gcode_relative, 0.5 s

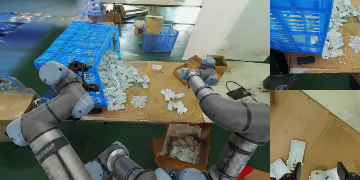R 643 -416 137, -1 0 -100, -82 -57 0, 64. L 369 313 423, 47 0 -88, 1 -100 1, 88. Camera -61 47 982, 63 1 -78, 5 -100 2

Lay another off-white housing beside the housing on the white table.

T1 G91 G1 X11.5 Y35.1 Z0.3 A-0.1 B0.0 C-4.2 S63.9
